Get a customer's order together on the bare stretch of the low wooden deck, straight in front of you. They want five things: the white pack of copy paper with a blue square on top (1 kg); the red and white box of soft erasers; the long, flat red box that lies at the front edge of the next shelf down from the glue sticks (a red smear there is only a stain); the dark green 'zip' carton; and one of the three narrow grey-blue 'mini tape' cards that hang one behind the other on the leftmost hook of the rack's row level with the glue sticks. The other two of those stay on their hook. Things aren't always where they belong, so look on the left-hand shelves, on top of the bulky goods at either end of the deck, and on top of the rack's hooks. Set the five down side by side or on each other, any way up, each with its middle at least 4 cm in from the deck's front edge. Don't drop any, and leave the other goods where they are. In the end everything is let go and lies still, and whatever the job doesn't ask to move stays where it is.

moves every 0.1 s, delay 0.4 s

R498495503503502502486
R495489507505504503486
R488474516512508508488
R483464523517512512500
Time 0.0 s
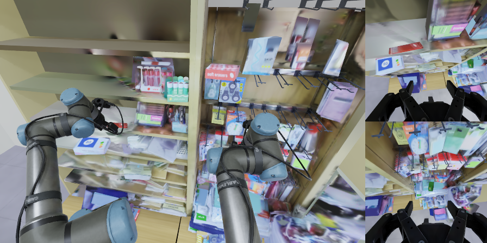C534 R569646396511587547596502473087 L401645438512587547596502472088

R478448531524516518500
R475442534526517521500
R475437536527517523500
R476437536527517524500
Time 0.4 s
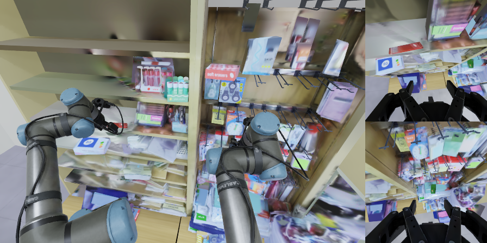C534 R566639401509582557593514465074 L401645438512587547596502472088

R477437536527516525500
R477437536527515526500
R479439535526514527500
R480440535525514528500
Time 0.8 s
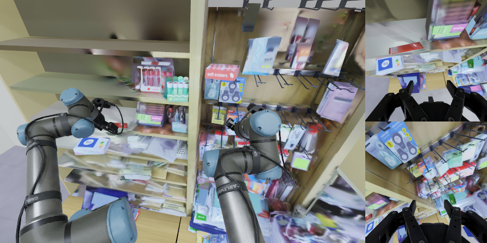C534 R557617413504561580575551458074 L401645438512587547596502472088

R481440533525513529500
R481439532525512529500
R484445528522510526500
R485451525520509524500
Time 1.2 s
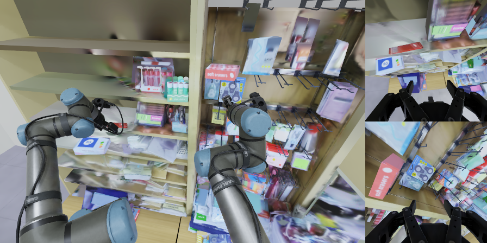C534 R549595426504532595544584469074 L401645438512587547596502472088

R490467517514506517500
R493478511509504511500
R498490504503502504500
R499495502
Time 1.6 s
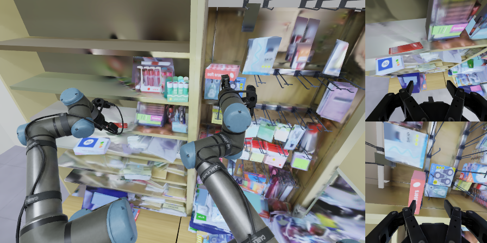C534 R543575437511507599510599492074 L401645438512587547596502472088

hold
hold
hold
hold
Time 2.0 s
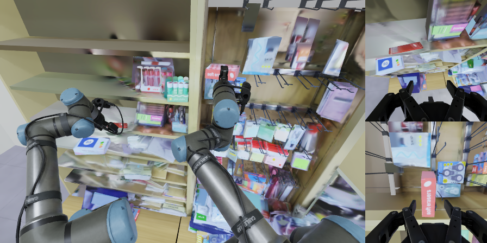C534 R541569439515500599500600499074 L401645438512587547596502472088

R502499506
R504499512
R508499523
R510499530
R510499533
R508499530
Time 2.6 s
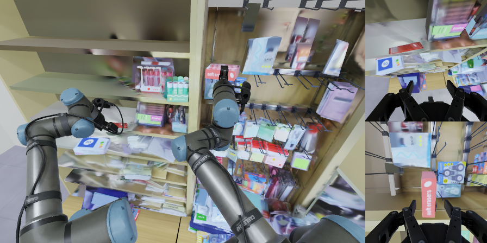C534 R542569441515500599500600500074 L401645438512587547596502472088

R505500524
R504500519
R502500511500500500460
R501499504500500500460
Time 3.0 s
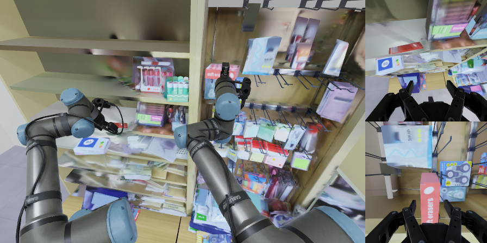C534 R545569452515500599500600500074 L401645438512587547596502472088

R500500500500500500460
R500500500500500500460
R500500500501500500460
R500500500501500500460
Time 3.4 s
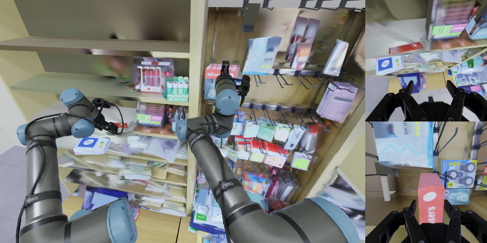C534 R546569457515500599500600500056 L401645438512587547596502472088

R499495499500500500460
R499490498
R497486489
R496487480
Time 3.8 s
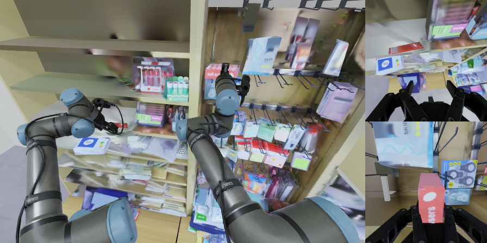C534 R546569457515500599500600500048 L401645438512587547596502472088

R491491466
R489496458
R488497453
R490497455
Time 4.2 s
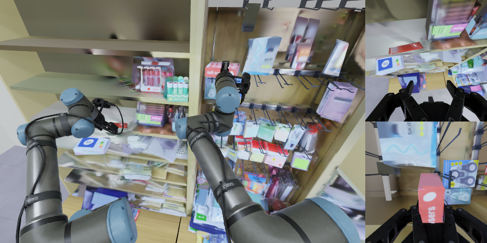C534 R545565454515500599500600500048 L401645438512587547596502472088

R492498467
R495499478
R498500491
R499500496
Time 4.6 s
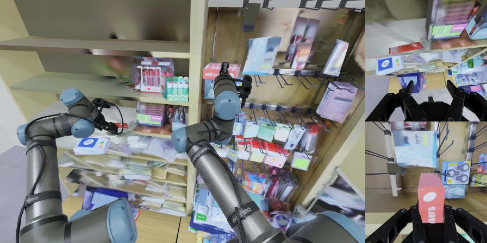C534 R541564438515500599500600500048 L401645438512587547596502472088

hold
hold
hold
hold
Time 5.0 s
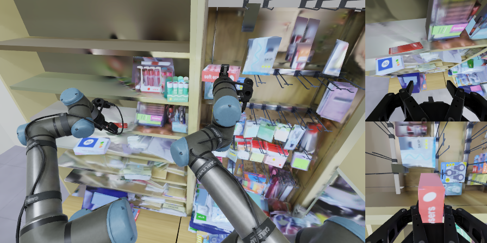C534 R540563433515500599500600500048 L401645438512587547596502472088

R499501493
R497501485
R494509480499499501490
R492516480498499501490
R490535488495498502490
R489548496494498503490
R486567502491498504490
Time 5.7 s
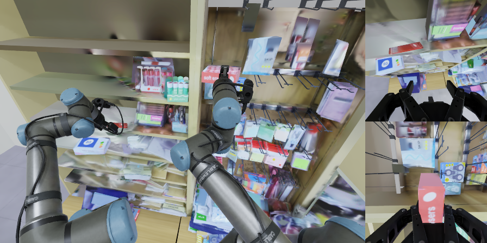C534 R539564429514500599500600499048 L401645438512587547596502472088

R482575503490497505490
R481581502488497505490
R481581502488496505490
R480581502488497504490
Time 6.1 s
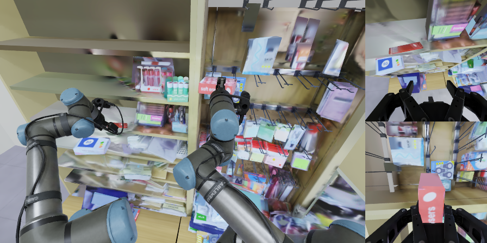C534 R535580426512508599497600492048 L401645438512587547596502472088

R480581502487497504490
R480581502487498504490
R481581501486499504490
R481581500486500504490
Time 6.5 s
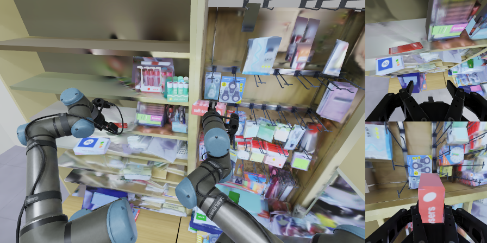C534 R528610427507524597492597477048 L401645438512587547596502472088

R481581499485500504490
R481582498485500504490
R482583498484501504490
R483582497484502504490
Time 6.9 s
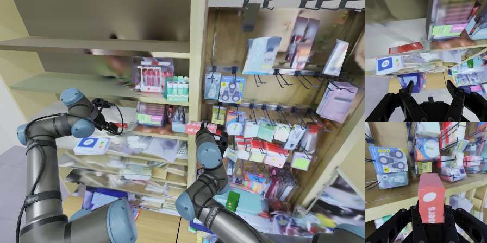C534 R521639427504540591488591461048 L401645438512587547596502472088

R484582496484503505490
R484582495484504505490
R485582495483506504490
R486582494483507504490
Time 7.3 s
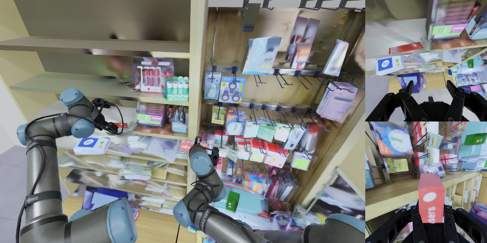C534 R514669426502558582483581444048 L401645438512587547596502472088

R486582494483507504490
R487583494483508505490
R487582495483509504490
R488582495484511504490
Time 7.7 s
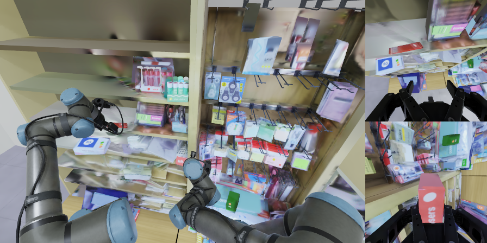C534 R508699424504574568475566429048 L401645438512587547596502472088

R487582496484511504490
R487581498486511504490
R488582499486511504490
R489582499488512503490
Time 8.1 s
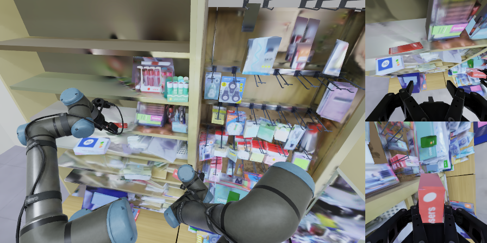C534 R504729422506586550464549420048 L401645438512587547596502472088

R489582501489512503490
R490582501490512503490
R491582502491512503490
R493583501492512503490 L498501504500504499500
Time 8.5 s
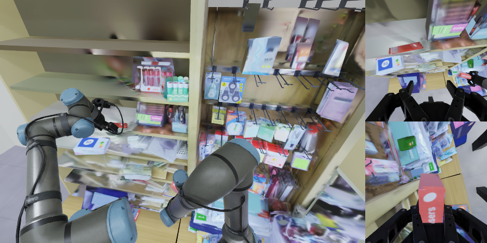C534 R499759421508594533451532419048 L401645438512587547596502472088

R493583501493511503490 L497503508500507498500
R495583501493510504490 L492507519501517494500
R495583501494510504490 L490510526502524491500
R495583502494511504490 L484513535505533487500
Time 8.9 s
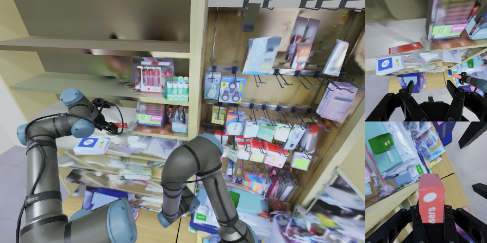C534 R496789422509598520438521424048 L401645438513587547596502471088

R495583502495511503490 L483515537506536485500
R495582505496511503490 L481518538509537483500
R495583505496510503490 L481519535511536483500
R494582511497507503490 L481520534514535482500
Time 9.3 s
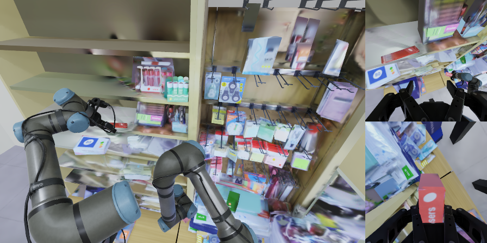C534 R494819422506599512428512431048 L398648446534584543584494446088

R494581514498505503490 L480520534515534482500
R496573517499503501490 L482520533515531483500
R497565517 L484519531513528485500
R498545513 L490515523509520489500
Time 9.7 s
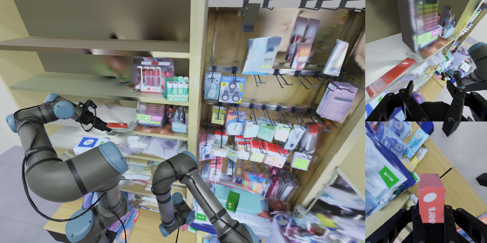C534 R492849424503600506420506440048 L391655459567568529549489413088

R499531509 L493511517506514493500
R500513503 L498505507502506497500
R500506502 L499502503501503499500
hold
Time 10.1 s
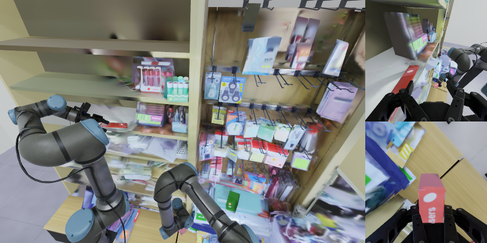C534 R490873430502600505418505442048 L385662470586550511513498401088

hold
hold
R501508500 L501500506
R501516500 L502501512
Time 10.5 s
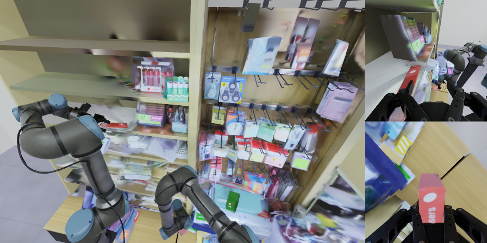C534 R490876431503600505418505442048 L384663472588547507508500400088

R501524499 L505501526
R501525499 L506502534
R501519499 L507503538
R500512500 L506505535
R500505500 L505510524
R500503500 L503514514
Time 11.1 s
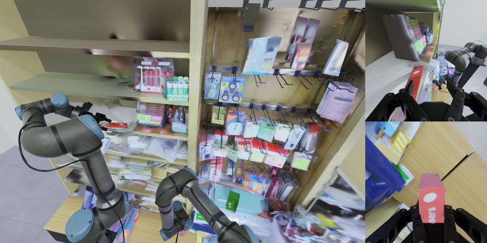C534 R490882431503600505418505442048 L386663479588547507508500400088

R500500500 L500500500
R500500500 L500500500
R502494497 L500497499
R501494498 L500504502
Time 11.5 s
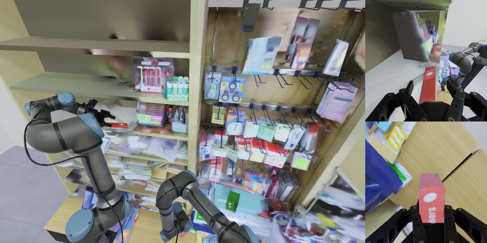C534 R491885431503600505418505442048 L387666489588547507508500400088

R499495501
hold
hold
hold
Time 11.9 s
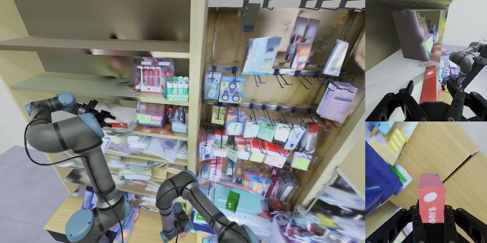C534 R491884430503600505418505442048 L387666489588547507508500400088

R498495501500504500490 L501502501
R496491501500507500490 L501504502
R492492501500515500490 L501506502
R490496501500521500490 L500507502
R486500502500529500490 L500506502
R484500503500533500490 L501506502
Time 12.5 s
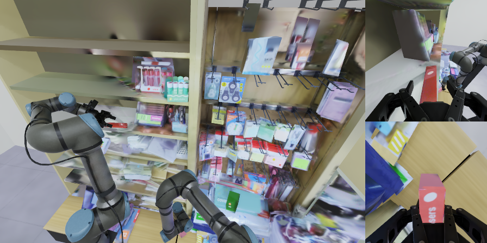C534 R490883431503600505416505446048 L388667489588547507508500400088

R483501503501533500490 L500504501500500500460
R485500503501532500490 L499502499500500500460
R488503503501524500490 L496500500500500500460
R491505502500517500490 L495499500500500500460
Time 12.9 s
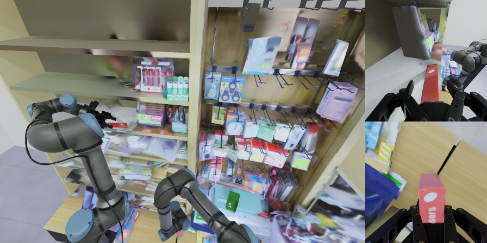C534 R486882431504600503403505475048 L388669490588547507508500400088

R495508501500507500490 L493499501500500500460
R499511499500503500490 L492499501500500500460
R501508499 L493500501500500500460
R500504500 L496500500500500500460
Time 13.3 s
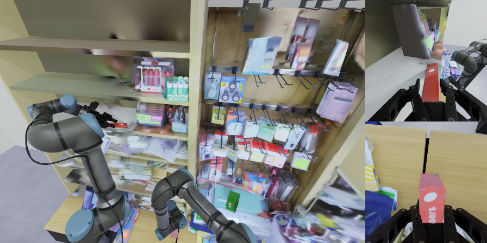C534 R481882432505600503400505508048 L387670490588547507508500400046

R500501500500500500524 L498500499500500500461
R500501500500500500524
R500501500500500500524
R500501499499500500517
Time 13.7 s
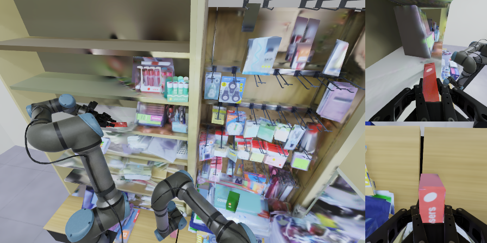C534 R481885432505600503401505510048 L385669490588547507508500400039

R500495499499500500505
R501489499
R501474500
R500464500
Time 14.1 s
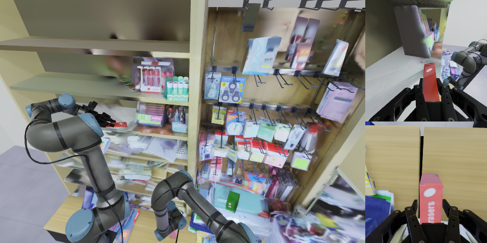C534 R481885432505600503401505510072 L385669490588547507508500400039

R500456498
R500456496
R501466495
R500477496
